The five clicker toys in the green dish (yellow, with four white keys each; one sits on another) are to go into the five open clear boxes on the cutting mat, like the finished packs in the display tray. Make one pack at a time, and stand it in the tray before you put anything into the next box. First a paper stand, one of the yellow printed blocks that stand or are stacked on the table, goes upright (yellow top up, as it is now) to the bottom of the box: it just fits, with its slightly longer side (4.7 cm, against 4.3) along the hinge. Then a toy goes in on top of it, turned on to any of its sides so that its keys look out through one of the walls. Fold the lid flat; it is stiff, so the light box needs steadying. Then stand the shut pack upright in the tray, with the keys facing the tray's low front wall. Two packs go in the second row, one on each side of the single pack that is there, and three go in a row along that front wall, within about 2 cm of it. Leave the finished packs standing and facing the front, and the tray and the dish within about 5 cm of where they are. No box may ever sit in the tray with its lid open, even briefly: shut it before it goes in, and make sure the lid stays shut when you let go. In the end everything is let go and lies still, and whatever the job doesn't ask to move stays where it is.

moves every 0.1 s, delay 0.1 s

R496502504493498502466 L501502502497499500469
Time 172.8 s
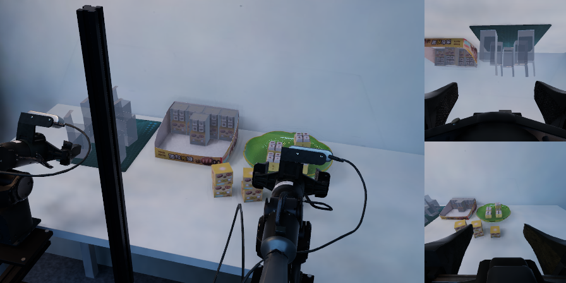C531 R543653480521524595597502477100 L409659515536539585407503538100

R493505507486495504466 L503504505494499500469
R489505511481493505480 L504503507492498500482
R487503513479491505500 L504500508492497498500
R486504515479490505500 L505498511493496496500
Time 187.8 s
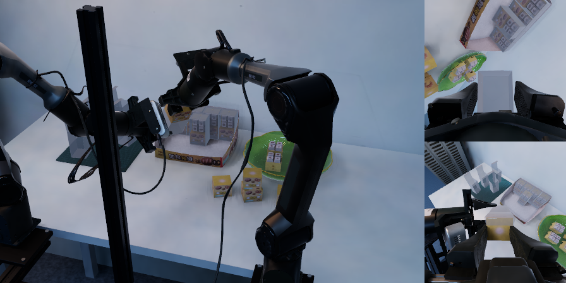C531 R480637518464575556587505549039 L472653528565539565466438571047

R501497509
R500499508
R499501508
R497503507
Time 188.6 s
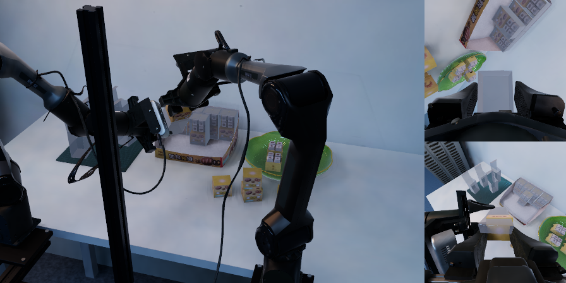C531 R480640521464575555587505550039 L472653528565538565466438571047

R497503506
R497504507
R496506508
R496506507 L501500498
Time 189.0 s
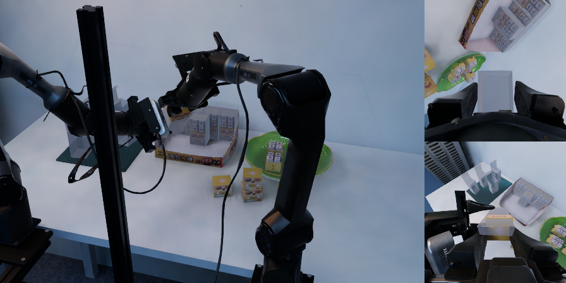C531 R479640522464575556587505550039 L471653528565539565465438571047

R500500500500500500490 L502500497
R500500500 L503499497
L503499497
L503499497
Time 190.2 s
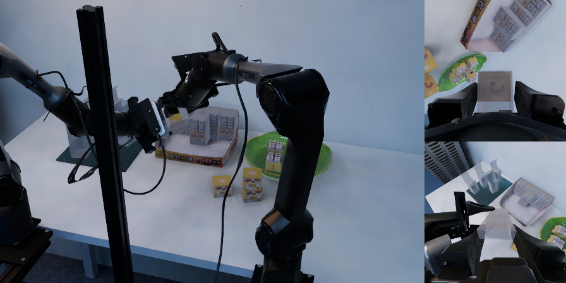C531 R479641522464575555587505550050 L471653528565539565466438571047

R511501478
R518503470
R522502467500502500500 L499500502
R527505483499505499512 L498501502
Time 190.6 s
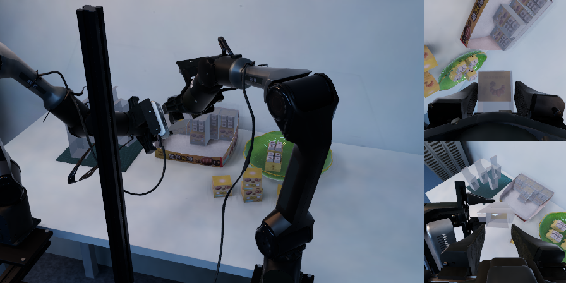C531 R483642516464576555587505550050 L472653527566538565467438571047

R532508498497508497512 L498501502
R535512510495510496506 L499501502
R536514515494510495500 L498501502
R536515517493510495500 L498501502
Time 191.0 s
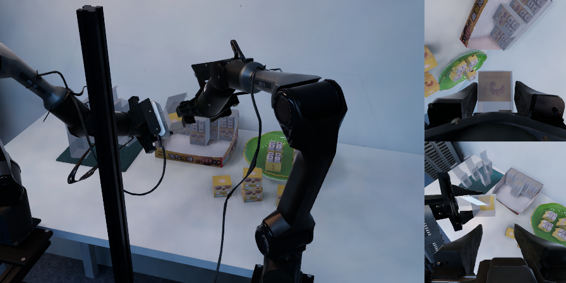C531 R492644515471578556591504542061 L472652527566538565467437571047

R535514519493509495500 L498501502
R534512520493509496500 L498501502
R533512519493509497500 L498501502
R532512519493508497500 L499503501496499498490
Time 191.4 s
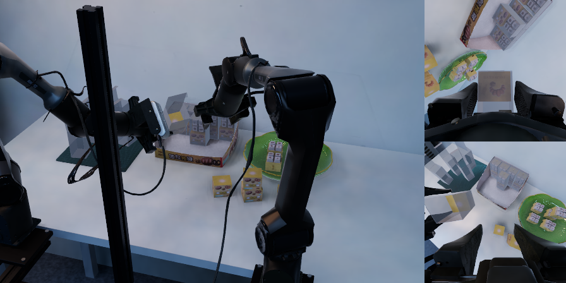C531 R505649522482584552595501531061 L472652527566538565467437571047

R532512519493508498500 L500505499494499495490
R532512519493508498500 L501507498492499493490
R532512519493508499500 L501510497491499493490
R532512519493508499500 L500515496487498491490
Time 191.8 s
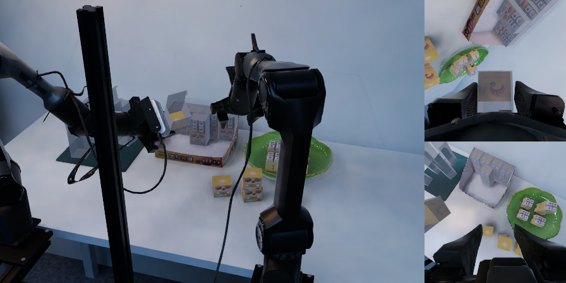C531 R516654529490588547598500521061 L474652526569536562464443574047

R532512519494507499500 L500519495483498489490
R532512518494507500500 L501520494480498487490
R531512518494506500500 L502520494479498487490
R531511518495506500500 L502519494478498488490
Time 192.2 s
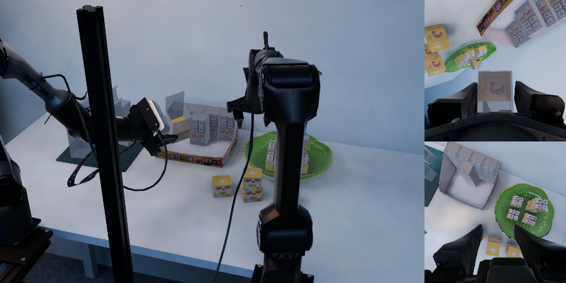C531 R527658536496591541599499512061 L475655523574537557457461581047

R531511518495506500500 L501519494478498488490
R531511519495505501500 L501519494478498489490
R531511519496505501500 L500519494477498490490
R531511518496504501500 L500518495477498490490
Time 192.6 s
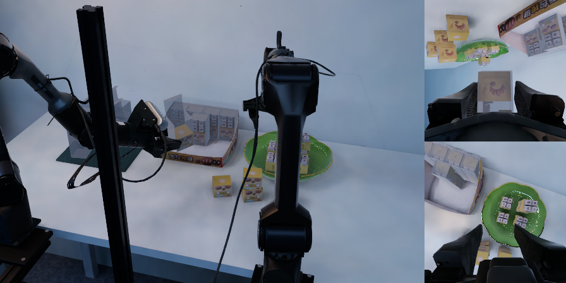C531 R538663543499593537600499505061 L477659521579538549453487587047

R531511518497504501500 L500518495476498491490
R531510519497504501500 L500518494476498492490
R530510519498504501500 L500518494476498493490
R519506512498503501500 L499515497483497495490
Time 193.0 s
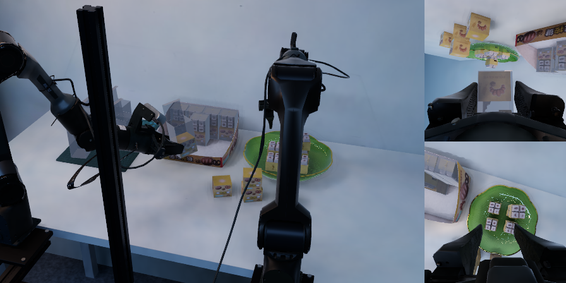C531 R550667551501594534600499500061 L479662518583540539452513587047

R517505509 L498513498485497496490
R515504509499501501500 L498512500486497497490
R516504510 L498512500485497497490
R512503507500501501500 L498511500488498498490
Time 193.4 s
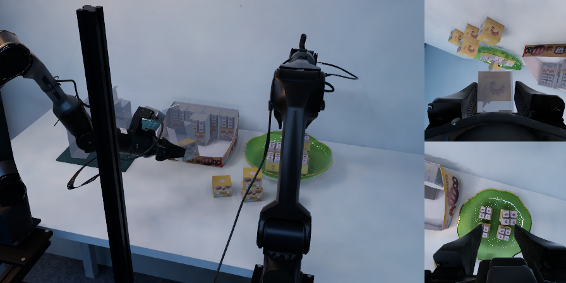C531 R556670555502595532600499498061 L480665516585541534452530583047

R510502506 L498509501490498498490
R508501505500501501500 L498507502492498499490
R507500505 L498507502493498499490
R506500504 L498507503493498500490
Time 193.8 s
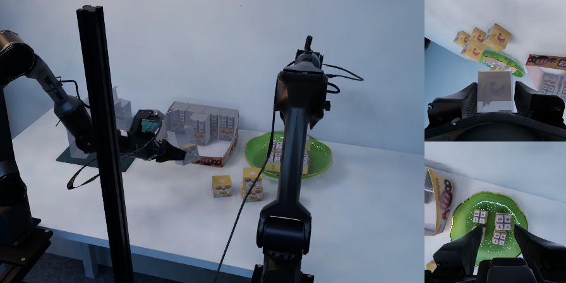C531 R560672557502595532600499496061 L480667515586542530453539579047

R506500503 L498506503494498499490
R506500503500501502500 L498506504494497499490
R506500503 L498506503494497500490
R503499502 L497506504495497500490
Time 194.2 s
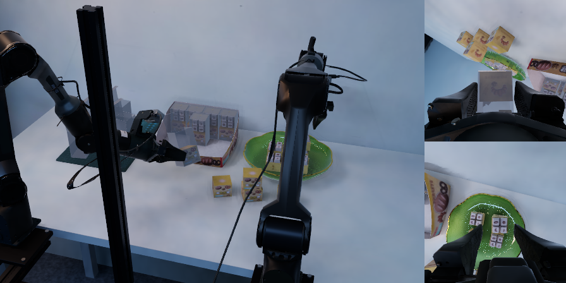C531 R563673559502595532600499496061 L481667514586542528454544577047

L497505504497498501490
R498498499 L497505505498498501490
R498497499 L497505505
R498497499 L497505505498498501490
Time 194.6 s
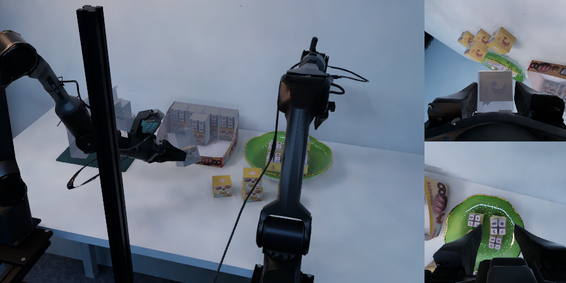C531 R564673559502595532600500495061 L481667514586543527454546576047

R498497499 L497505505498498501490
R498497499 L497505505
R498497499 L497505505
R498497499 L497504505
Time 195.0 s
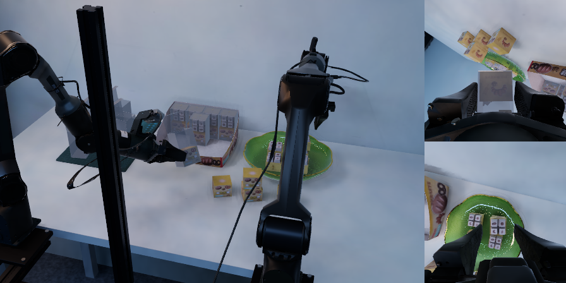C531 R564673559502595532600500495061 L481668514586543527454547575047

R499497499 L497503504
R500497500 L498502502
R500497500 L499502502
R500498500 L499502502
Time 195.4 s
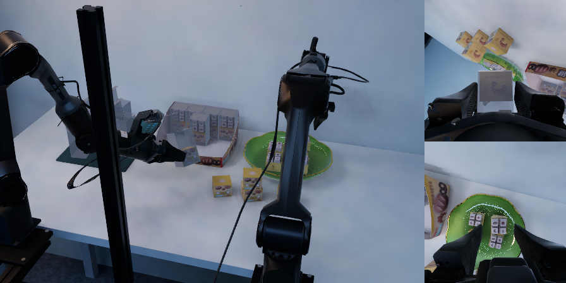C531 R563673559501595532600501495061 L480668515586543527453547575047

L499502502
L499501501
hold
hold
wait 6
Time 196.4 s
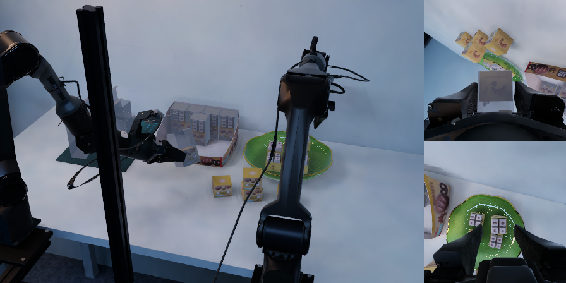C531 R563672559501595532600501495061 L480668515586544527452547574047

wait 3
R501511503501501499500
R502522506503501497500
R502529509503502497500
R501531511502501498500
R501526509
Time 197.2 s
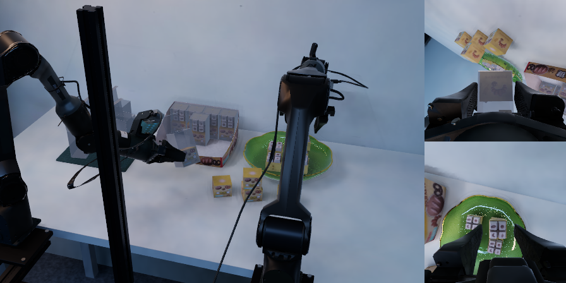C531 R564677560503594535600499494061 L480668515586544527452547574047

R500520507
R499514505
R499510504
R499507504
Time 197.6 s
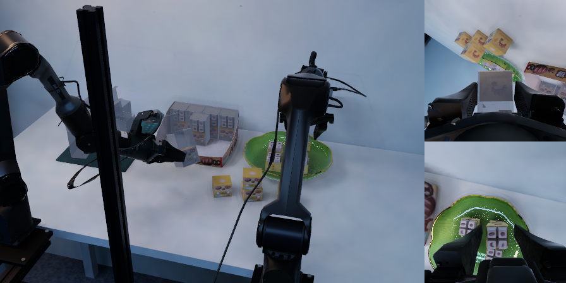C531 R565683562503594535600499494061 L480668515586544527452547574047

R499505503
R499504503500500499493
R499504503500500499493
R499504503500500499486
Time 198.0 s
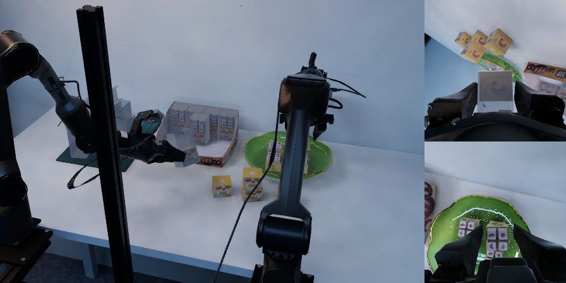C531 R565683562503594535600499494057 L480668515586544527452547574047

R499504503500500499486
R499504503500500499486
R499503503500500499486
R499503502500500499486
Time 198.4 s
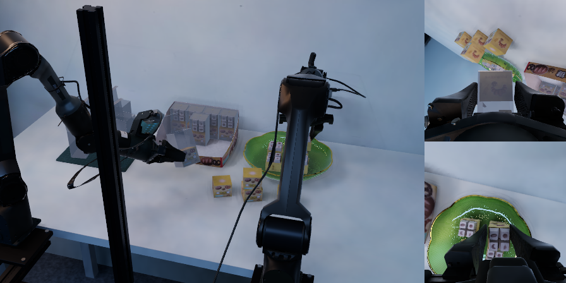C531 R565684562503594535600499494042 L480668515586544527452547574047

R500503502500500500493
R500503501500500500493
R500490501500500500493
R499478500
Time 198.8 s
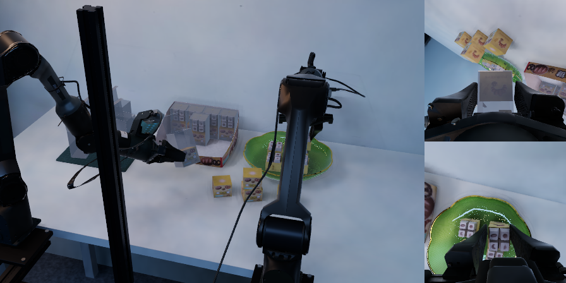C531 R565683562504594535600498494042 L480668515586544527452547574047

R495468497
R490461492501500499490
R481464486504499498490
R474472481505498498490
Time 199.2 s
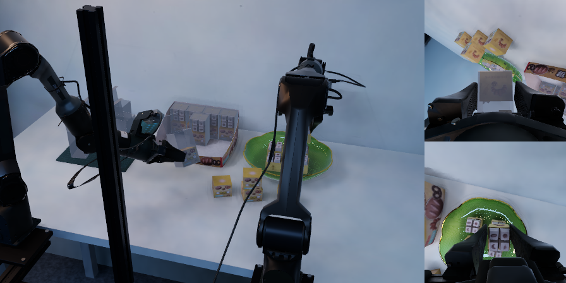C531 R563675562504593536600498494042 L480668515586544527452547574047

R469482478506497498490
R468487478508497497490
R469487479510497497490
R469485479511496498490
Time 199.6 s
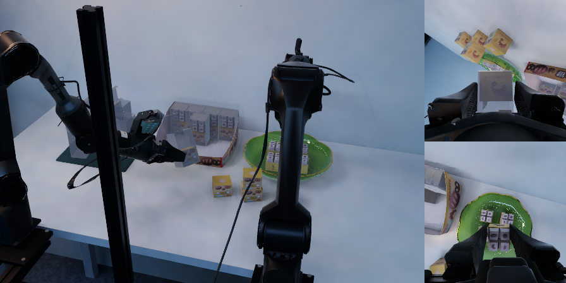C531 R553669554505591542600496497042 L480668515586544527452547574047

R469484480512496498490
R468485480512495499490
R468485480513494499490
R468485479513494500490
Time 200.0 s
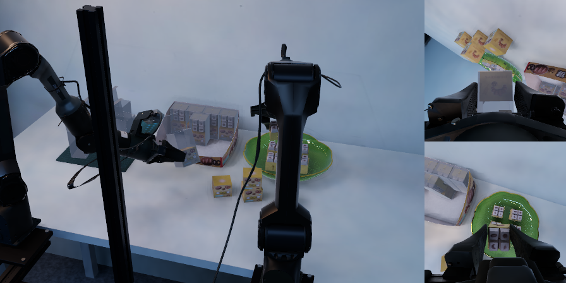C531 R542665547504585552600494502042 L480668515586544527452547574047

R468485479514493501490
R467485479514493501490
R467485479515492502490
R467484479515492503490
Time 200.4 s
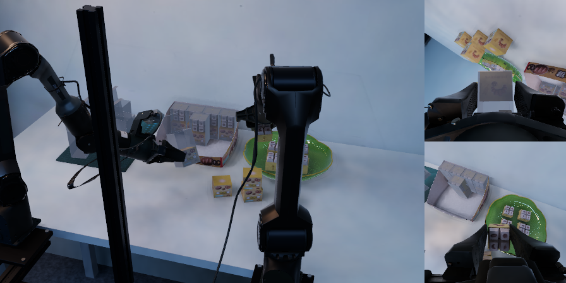C531 R531661539499577564599494509042 L480668515586544527452547574047

R467484479515492503490
R466484479515491504490
R466485478514491505490
R466484478514490506490
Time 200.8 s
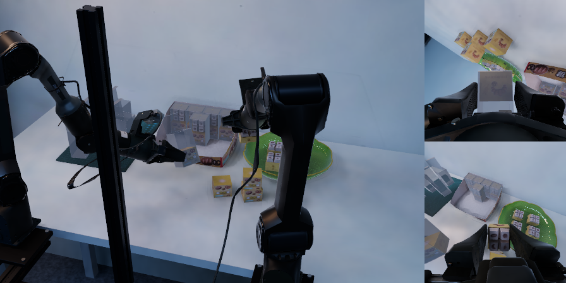C531 R520656532490566575598495517042 L480668515586544527452547574047

R466484478514490506490
R466484478514489507490
R467484478514489508490
R467484477513489509490
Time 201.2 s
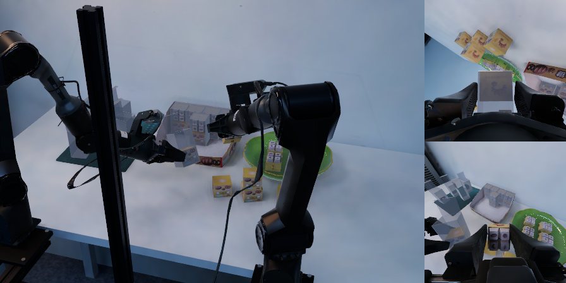C531 R509652525477553581596498529042 L480668515586544527452547574047

R466484476513488509490
R466484477512488509490
R476488484509491507490
R480490487507492507490
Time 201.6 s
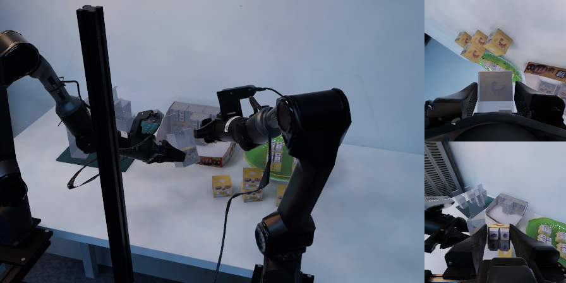C531 R498648518462539584591502541042 L480668515586544527452547574047

R481491487506493507490
R480492487506493506490
R484492489505494505490
R488496496504496503490
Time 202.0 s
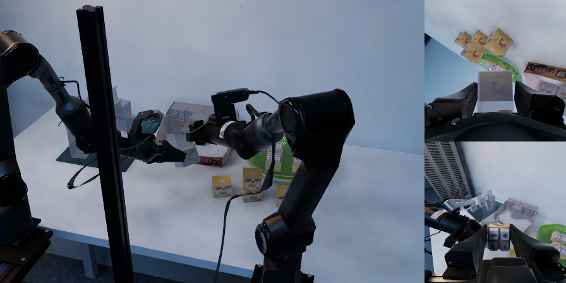C531 R492646514453532582587506548042 L480668515586544527452547574047

R490500500503498503490
R491502503502498502490
R493505504
R493505504501499501490
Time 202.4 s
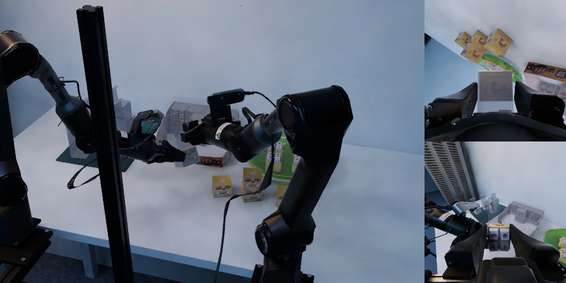C531 R488645514449528582586507551042 L480668515586544527452547574047

R492504504
R493502504
R496500504
R498498503
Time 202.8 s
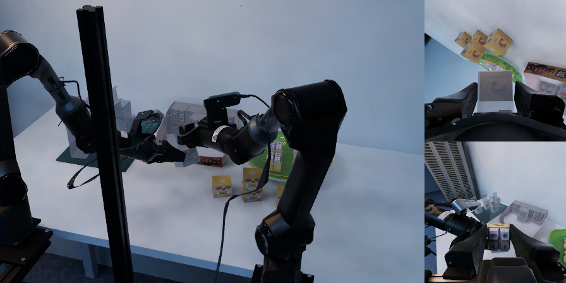C531 R486647514448528581585507552042 L480668515586544527452547574047

R499497503
R499497503
R499497503
R499496503
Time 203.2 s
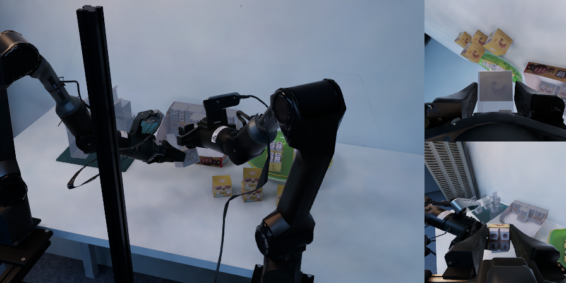C531 R486648514448528581585507552042 L480668515586544527452547574047

R500496502
R500496502
R500496503
R499496503
R499496502
R500496502
R500497502
R500497503
R500496503
R499496502
R499496502
R500496503
R500497503
R500497502
R499496502
R499497502
R500496503
R500497503
R500497502
R498494503
R498491505502499501490
R498491505
R497491505
R497491505
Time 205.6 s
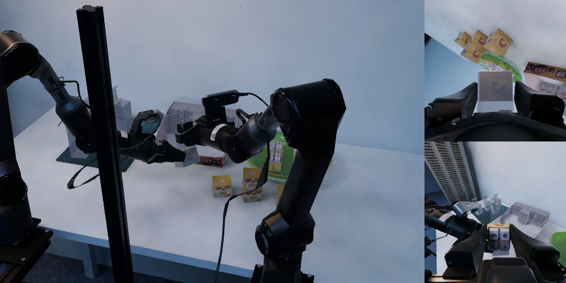C531 R485646515447526581584507553042 L480668515586544527452547574047

R498492505
R498491505
R498490504
R498490504
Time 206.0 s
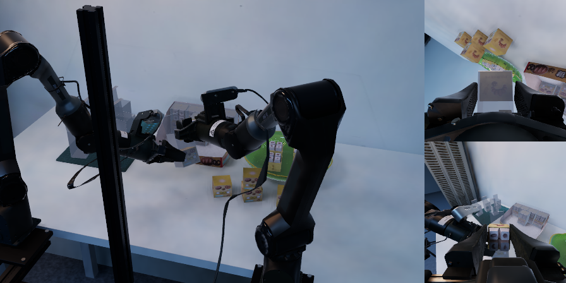C531 R484644517447527581585507553042 L480668515586544527452547574047

R498490504
R497489504
R497490503
R497489503
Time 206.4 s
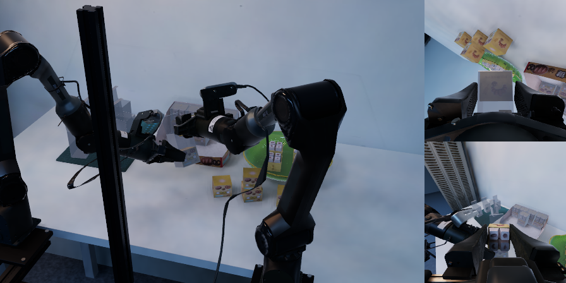C531 R484642518448527581585507552042 L480668515586544527452547574047

R497489504
R497490503
R496489503
R496489503
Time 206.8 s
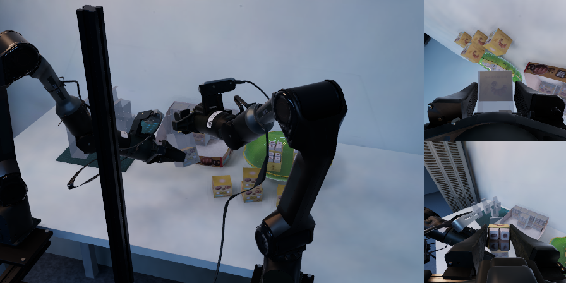C531 R483640519448527581585507553042 L480668515586544527452547574047

R497489503
R497489503
R497489504
R497489503
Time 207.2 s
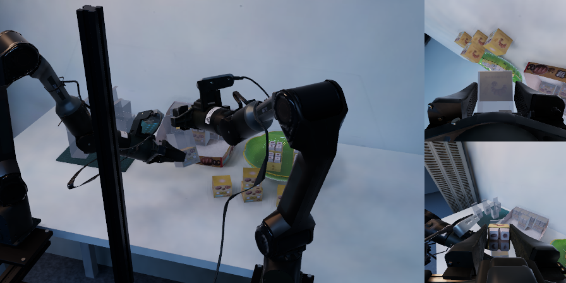C531 R482638520448527581585507553042 L480668515586544527452547574047

R497493504
R496497505
R496498504
R495501505
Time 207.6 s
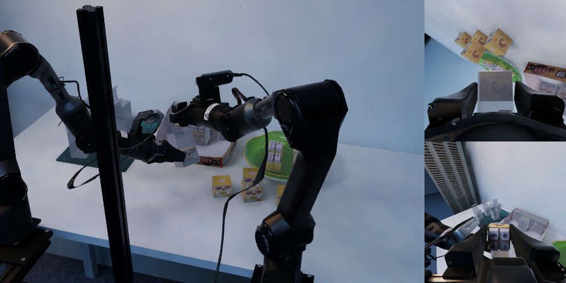C531 R482637521448527581585507553042 L480668515586544527452547574047

R495502506
R496501507
R495500507
R495500507
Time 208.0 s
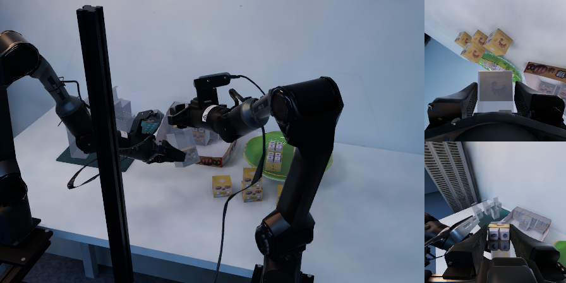C531 R481639522447528580585507553042 L480668515586544527452547574047

R495499507
R495499507
R495500507
R496500507
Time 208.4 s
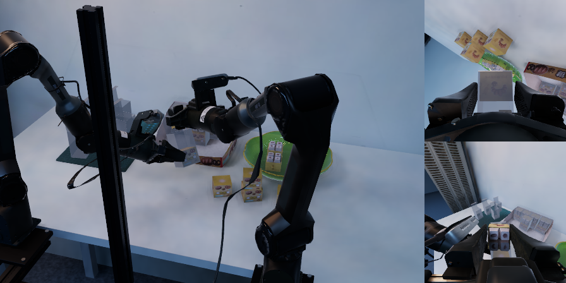C531 R479641524447528580585507553042 L480668515586544527452547574047

R495500507
R495500507
R496499507
R496500507
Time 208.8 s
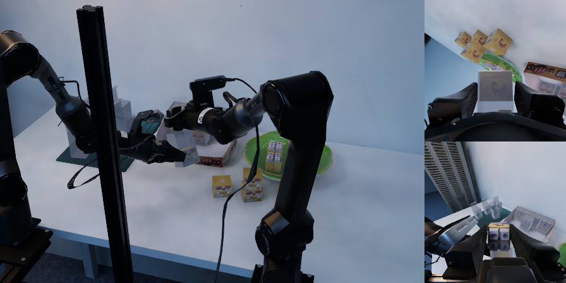C531 R478642525447528580585507553042 L480668515586544527452547574047

R495500507
R495500507
R496500507
R497501506
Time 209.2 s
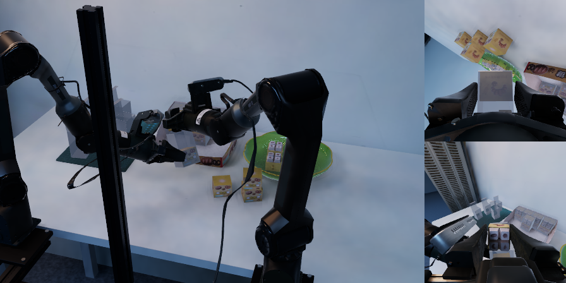C531 R477644526447528580584507553042 L480668515586544527452547574047

R497500505
R498501505
R499503505
R499503504
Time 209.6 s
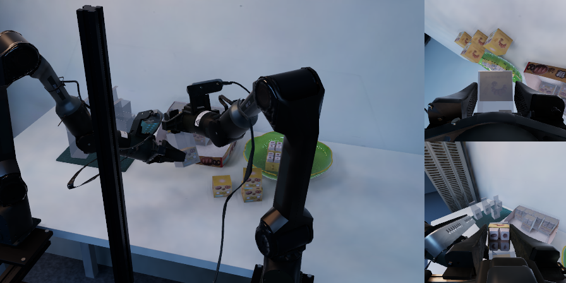C531 R476646527447528580584507553042 L480668515586544527452547574047

R501503505
R502504505
R502504505
R503504506
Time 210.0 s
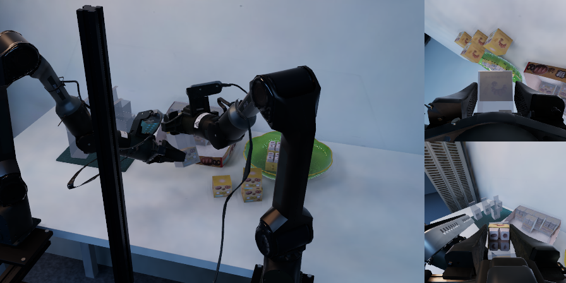C531 R476647528447527580584508553042 L480668515586544527452547574047

R504505506
R504504506
R503504504
R503505502
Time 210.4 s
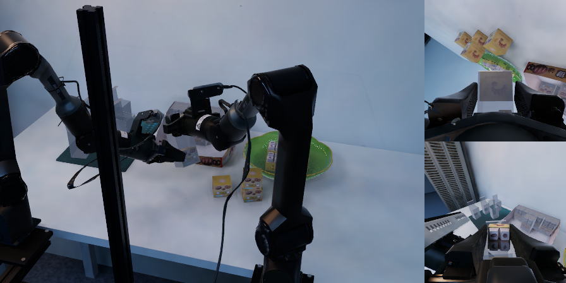C531 R477649530447527580584507553042 L480668515586544528452547574047

R502506499
R502507496
R503508496
R502509497
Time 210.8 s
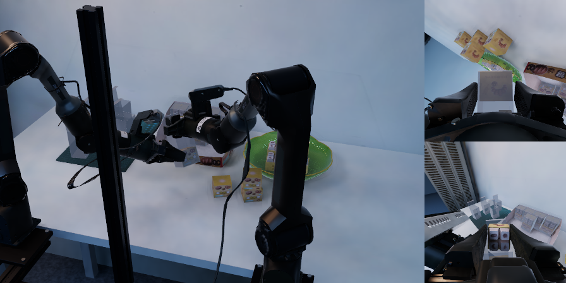C531 R477650529447526580584508554042 L480668515586544528452547574047

R502509498
R502508498
R502510498
R502512499
